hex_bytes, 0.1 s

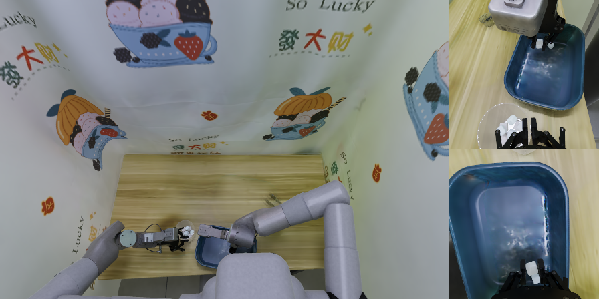R 6 1198 203, -11 99 8, 26 -5 96, 18. L -187 1173 216, 75 65 13, 11 7 -99, 5. Camera 1272, -2 88 47, 100 2 0

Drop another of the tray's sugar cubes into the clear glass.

93788479B86C87B78FEB5800800800800800800FFF
